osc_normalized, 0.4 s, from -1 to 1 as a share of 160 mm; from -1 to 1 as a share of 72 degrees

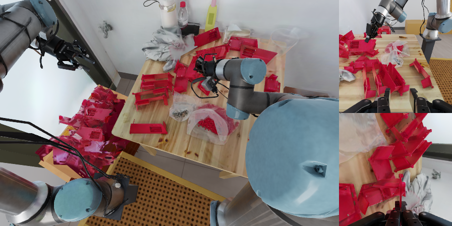R 581 -17 305, 52 55 -65, 23 65 73, 3. L 479 423 410, -14 -81 -57, -98 17 0, 35. Camera 81 -12 921, 39 13 -91, 14 -99 -8

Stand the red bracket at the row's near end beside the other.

[-0.198, 0.203, 0.235, 0.174, 0.262, -0.116, 1.00, 0.007, -0.101, 0.027, 0.000, 0.000, 0.000, 0.21]
